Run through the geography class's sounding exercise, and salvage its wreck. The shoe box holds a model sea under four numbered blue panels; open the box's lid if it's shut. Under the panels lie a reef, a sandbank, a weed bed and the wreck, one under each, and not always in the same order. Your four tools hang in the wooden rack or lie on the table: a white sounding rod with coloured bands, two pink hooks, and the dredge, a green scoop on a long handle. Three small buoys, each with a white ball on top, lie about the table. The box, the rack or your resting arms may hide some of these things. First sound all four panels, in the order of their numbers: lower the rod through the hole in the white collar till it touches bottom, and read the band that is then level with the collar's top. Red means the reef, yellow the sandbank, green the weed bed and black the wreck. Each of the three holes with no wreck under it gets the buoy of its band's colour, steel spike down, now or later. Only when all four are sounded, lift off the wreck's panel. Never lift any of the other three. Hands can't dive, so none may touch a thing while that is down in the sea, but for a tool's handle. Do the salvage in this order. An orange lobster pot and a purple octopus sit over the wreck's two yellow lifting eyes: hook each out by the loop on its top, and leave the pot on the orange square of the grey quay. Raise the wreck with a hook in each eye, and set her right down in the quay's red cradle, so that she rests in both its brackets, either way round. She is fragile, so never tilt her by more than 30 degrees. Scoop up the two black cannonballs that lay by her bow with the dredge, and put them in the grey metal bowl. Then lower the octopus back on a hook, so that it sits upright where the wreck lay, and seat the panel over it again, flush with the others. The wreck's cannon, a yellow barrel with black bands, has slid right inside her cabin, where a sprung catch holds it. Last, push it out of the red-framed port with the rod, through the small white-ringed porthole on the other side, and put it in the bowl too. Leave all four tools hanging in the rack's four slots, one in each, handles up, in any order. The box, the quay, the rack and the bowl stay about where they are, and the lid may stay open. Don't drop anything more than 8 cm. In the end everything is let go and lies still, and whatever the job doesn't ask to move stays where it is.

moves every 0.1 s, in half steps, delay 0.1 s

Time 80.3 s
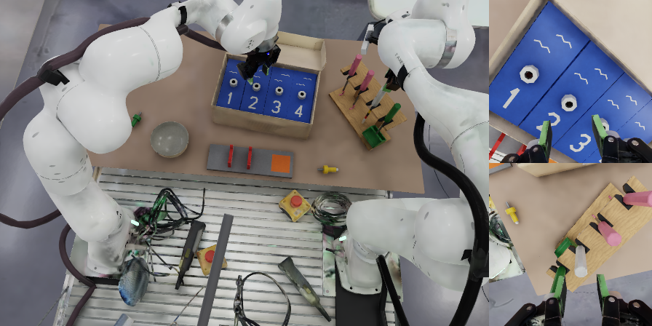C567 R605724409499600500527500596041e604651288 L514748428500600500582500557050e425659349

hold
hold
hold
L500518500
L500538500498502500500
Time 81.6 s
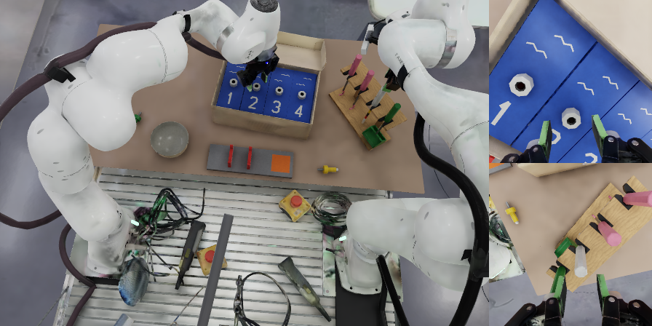C567 R605724409499600500527500596041e604651288 L513759428500600499582501557050e427661351

L502518502
L502514502
L500516502
L502512500
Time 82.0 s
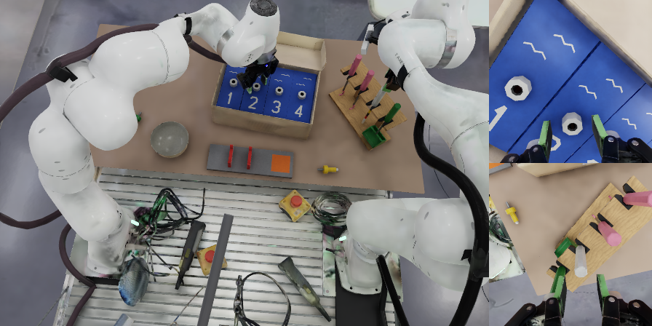C567 R605724409499600500527500596041e604651288 L513762428500600499582501557050e427661352

L502506502
hold
hold
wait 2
L500500500500500500460
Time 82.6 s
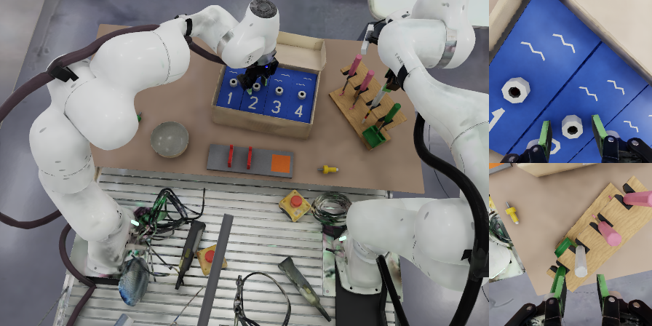C567 R605724408499600500527500596041e604651288 L513763428500600499582500557050e427661352

L500500500500500500460
L500500500500500500460
L500500500500500500464
L500500500500500500474
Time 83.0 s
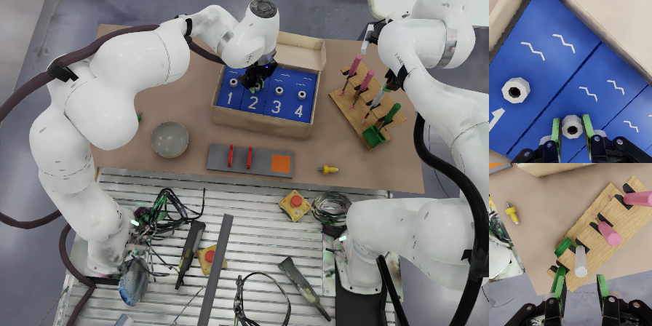C567 R605724408499600500527500596041e604651288 L513763428500600499582500557025e427661352

L500502500500500500476
L500502500500500500476
L500500500500500500476
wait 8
L500488500
L500474500
L500462500
L500460498
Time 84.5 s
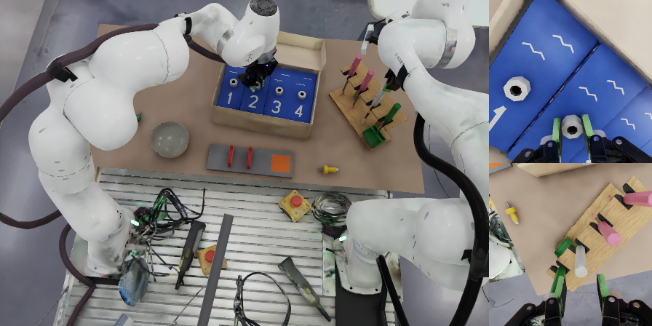C567 R605724408499600500527500596041e604651288 L513758428500600499582500557025e426661351

L500464498
L500462498
L500444498
L500432498
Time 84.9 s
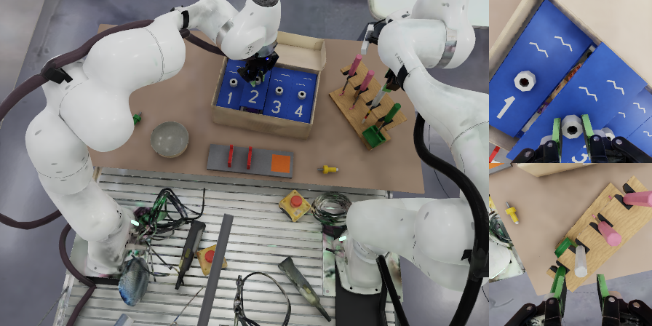C567 R605724408499600500527500596041e604651288 L513751428500600500582500557025e425660350

L500454498
L500486498
L502506498
hold
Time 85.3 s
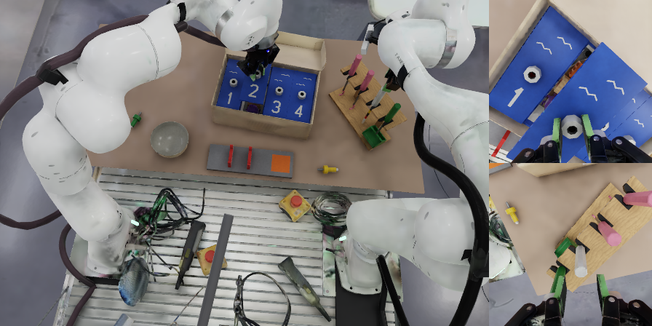C567 R605724408499600500527500596041e604651288 L513746428500600499582500557025e424659349

L500494498
L500496498
hold
hold
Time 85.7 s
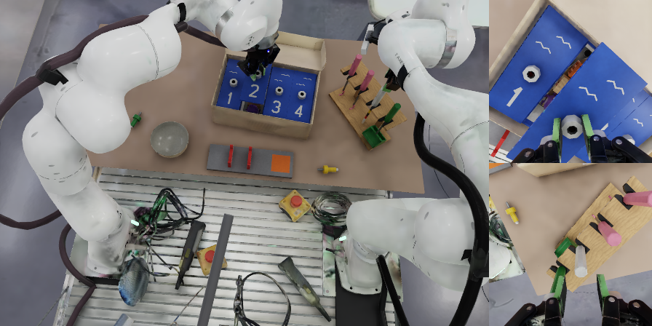C567 R605724408499600500527500596041e604651288 L513745428500600499582500557025e424660351

hold
L485498525e498502506
L442490585e491508526
L380480656e483514549
L328474695e471520564
L315474680e467522564
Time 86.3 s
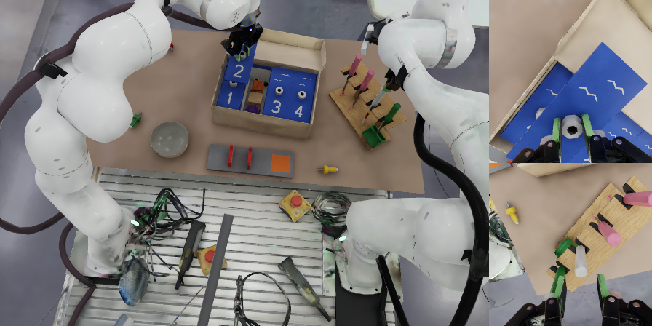C567 R605724408499600500527500596041e604651288 L485741460500600500582500557025e420662359

L337480637e469520552
L392486582e478512531
L461494528e491504511
L504498500
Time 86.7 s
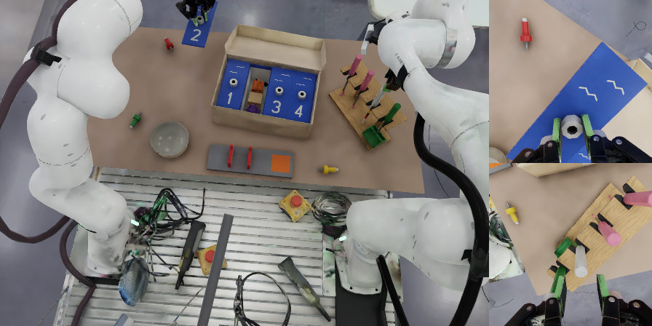C567 R605724408499600500527500596041e604651288 L466739475500600499582500557025e416665366

L508500496
L496500502
L494500502
hold
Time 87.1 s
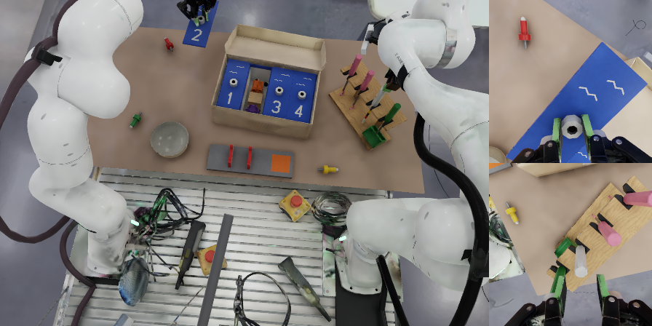C567 R605724408499600500527500596041e604651288 L467739475500600499582500557025e417665366

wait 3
L500522500
L500542500
L502556502
L500550502
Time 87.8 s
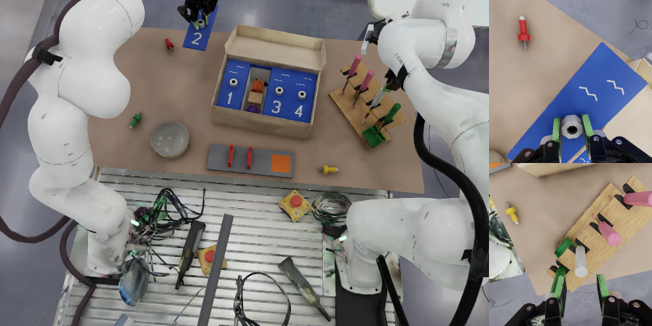C567 R605724408499600500527500596041e604651288 L467746475500600499583501556025e417665366

L500546500
L500548500
L500552502
L500550502502498498490
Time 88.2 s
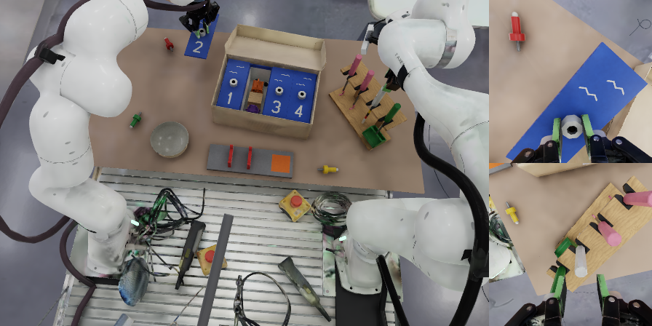C567 R605724408499600500527500596041e604651288 L467757474500600499582500557025e417666368

L500548502
L500548500
L502550500
L502550502
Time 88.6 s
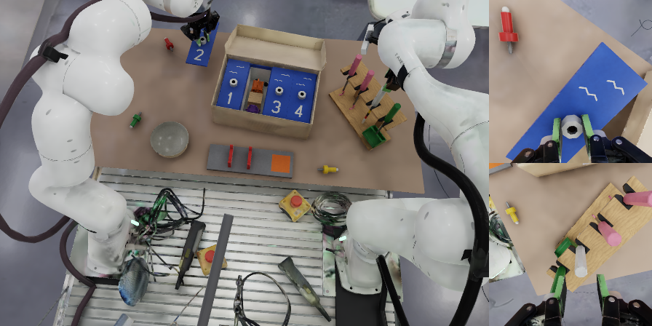C567 R605724408499600500527500596041e604651288 L467766474501600499582500557025e418668369

L500550502
L500548502
L500528500
L502524500
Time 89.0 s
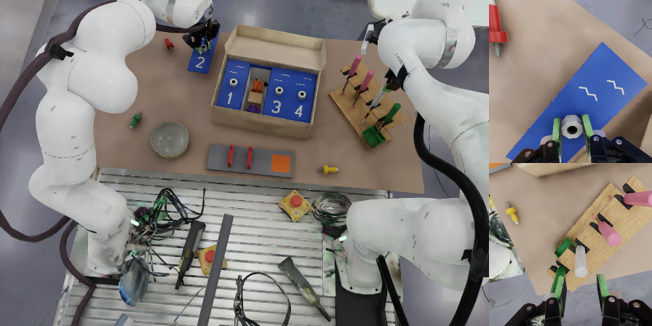C567 R605724408499600500527500596041e604651288 L467776475501600499582500557025e419670372

L500522500
L500532500
L502522502
L500512502
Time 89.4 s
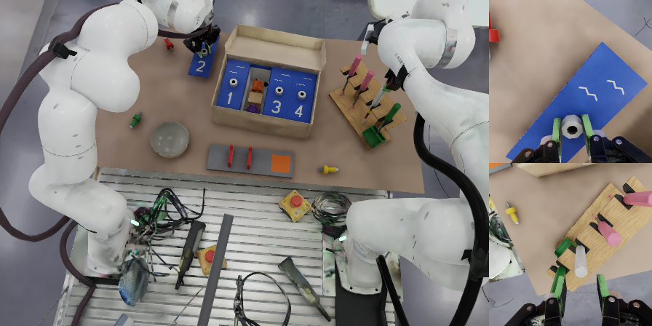C567 R605724408499600500527500596041e604651288 L467780474501600499582500557025e419671373

L500510502
L500516500
L500518502
L500510502
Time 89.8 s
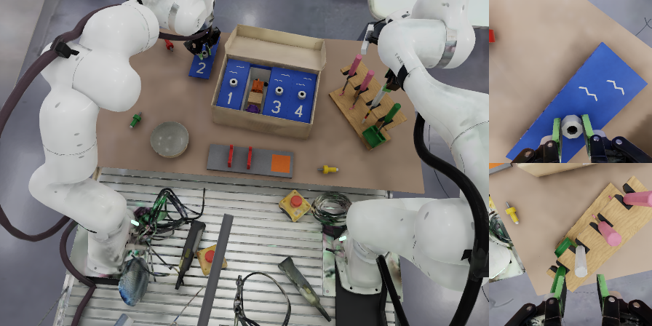C567 R605724408499600500527500596041e604651288 L467783474501600499582500557025e420672374

L500508502
L500512500
L500512500
L500506502
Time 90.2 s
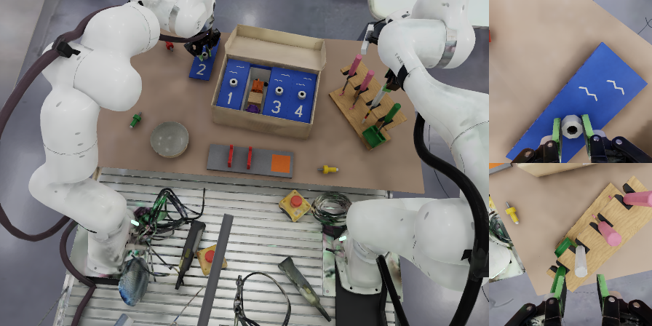C567 R605724408499600500527500596041e604651288 L467785474501600499582500557025e420672374

hold
hold
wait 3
L500500500500500500522
L500500500500500500522
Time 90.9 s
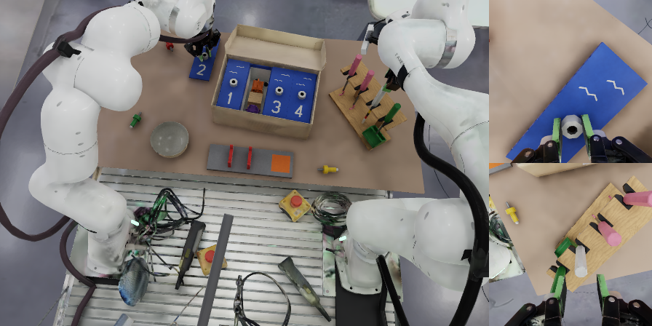C567 R605724408499600500527500596041e604651288 L467785475501600500582500557025e420672374

L500500500500500500522
L500500498500500500513
hold
hold
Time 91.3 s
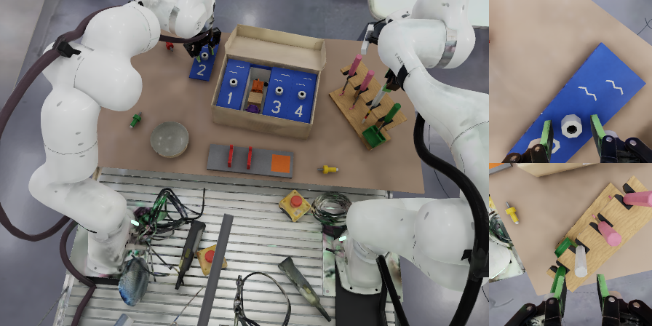C567 R605724408499600500527500596041e604651288 L467785475501600500582499557047e420672374

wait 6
L500470502
L500440502
L498420500
L498426498
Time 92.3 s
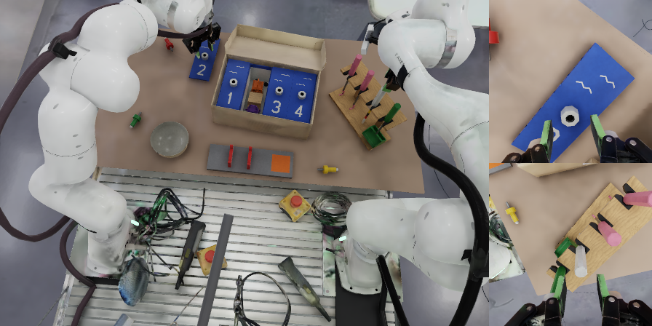C567 R605724408499600500527500596041e604651288 L467774475501600500582499557047e419670372

L500464500
L500490500
L500506500
L500504502
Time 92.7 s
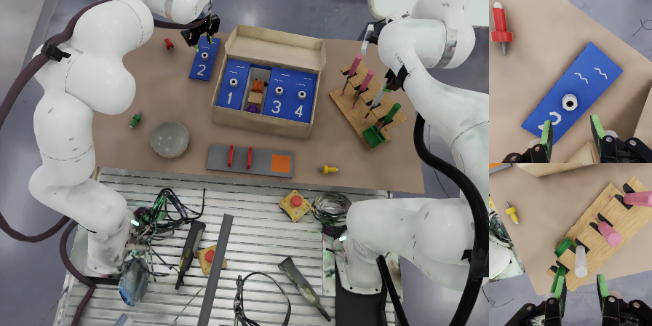C567 R605724408499600500527500596041e604651288 L467770474501600500582499557047e418668370

hold
hold
R520486501500506500500e494500502
R570448502500520500500e480498507
R634402493500538500500e465496514
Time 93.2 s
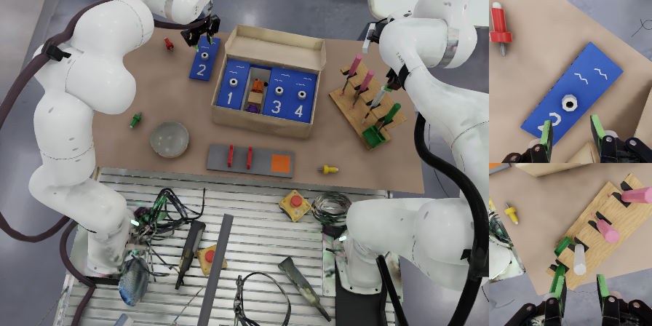C567 R611720409499600501533499594041e602650289 L467770475501600500582499557047e418668370

R669370471498546500500e455494524
R662370449498546502500e458494530
R627390443498540502500e468496530
R576432458498526500500e479496521
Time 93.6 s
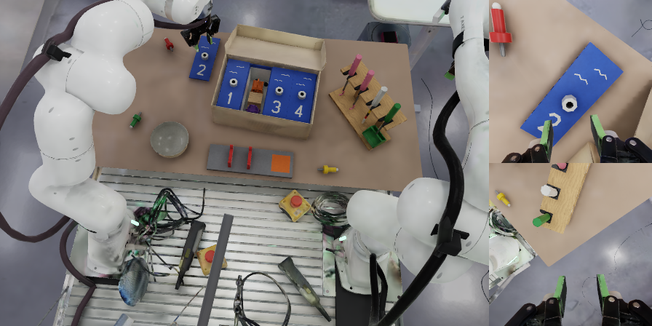C567 R646693399499600501564500577041e596650292 L467770475501600500582499557047e418668370

R523474483498510500500e490498509
hold
R496504502
hold
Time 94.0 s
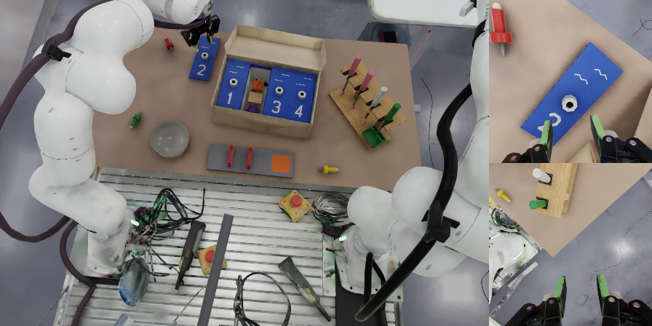C567 R647691397500600500566500575041e594649294 L466770475501600500582499557047e418668370

hold
L502470500
L502440500
L500418498
L498424496
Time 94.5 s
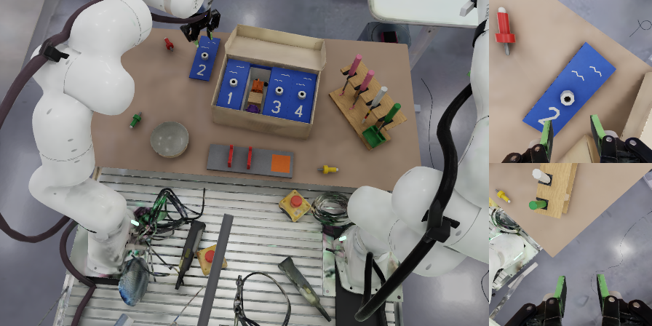C567 R647691398499600500566500575041e594649294 L467758475501600500582499557047e417667368

L500464498
L500490498
L500506500
hold
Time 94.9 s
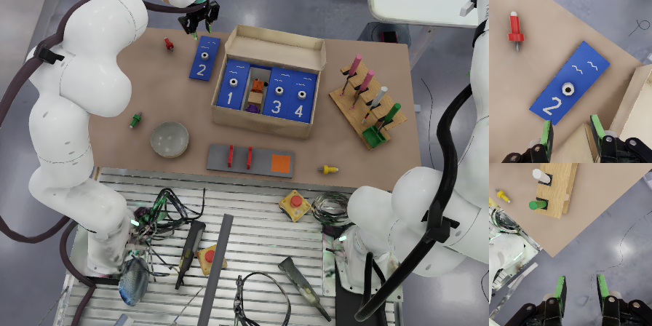C567 R647691398499600500566500575041e594649294 L467755475501600499582500557047e417666367

hold
hold
L512498499502506500500e502500498
L548494499506520498500e514502499
L602486499512536495500e530508498
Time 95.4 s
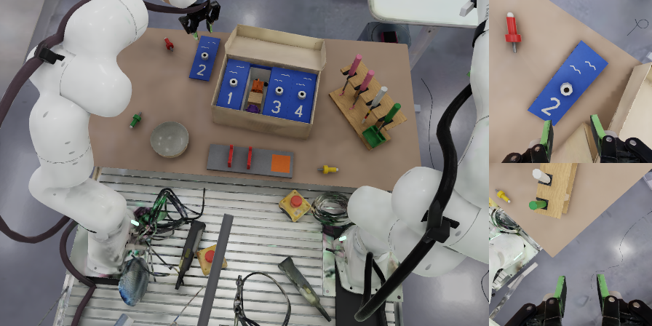C567 R647691398499600500566500575041e594649294 L470754475502600501586498551047e419666367

L652478492518552493500e546514498
L687470482522566493500e556518497
L712462463526576493500e564522491
L731456440530582492500e569524484
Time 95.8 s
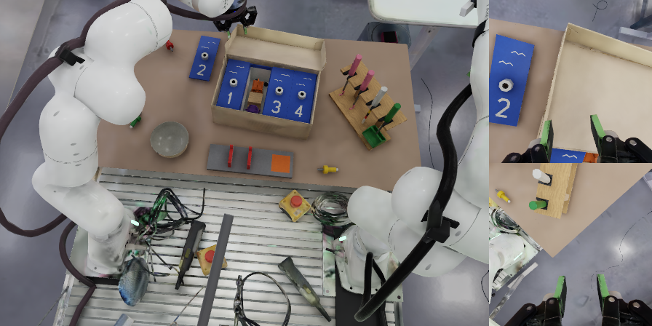C567 R647691398499600500566500575041e594649294 L515747468513598515599487496047e430670364

L742454415532584492500e573526478
L737450393534584490500e571526472
L724448376532580490500e568528466
L699448367532574490500e562524463
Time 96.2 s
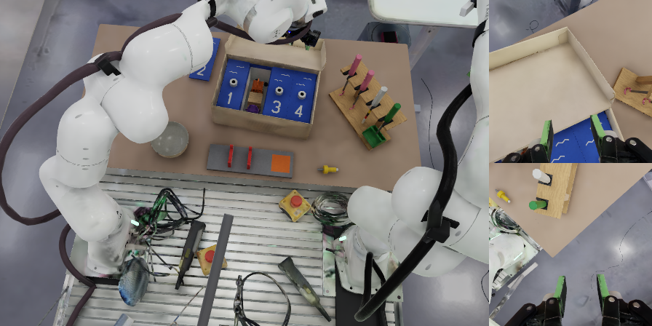C567 R647691398499600500566500575041e594649294 L564736443533591524576489436047e444674358

L669452367530566492500e554524463
L636458381526552493500e542520466
L595468409520538495500e531516474
L553482449512522495500e519510485
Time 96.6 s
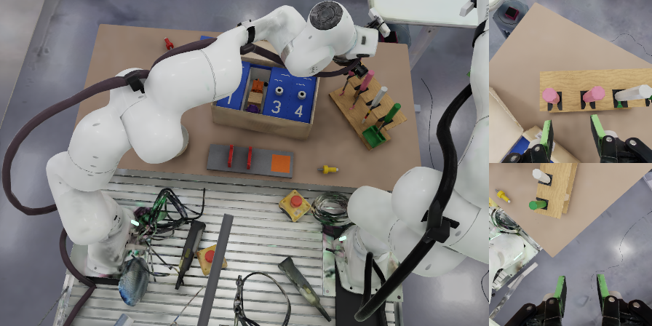C567 R647691398499600500566500575041e594649294 L589728421545586524550498413047e451677353

L517496487504508498500e506504496
hold
hold
hold
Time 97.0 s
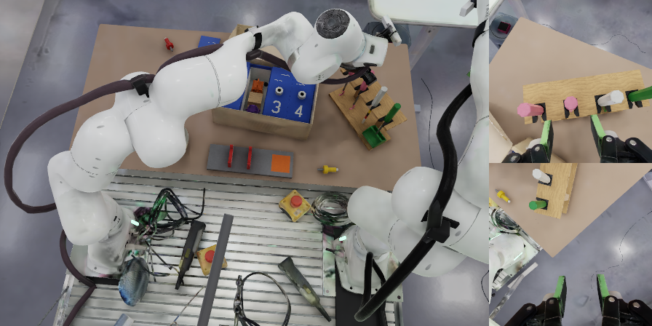C567 R647691398499600500566500575041e594649294 L591728419547585524547499412047e453679352

hold
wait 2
L510516503500498502500
L518532507
L525538511502496500500
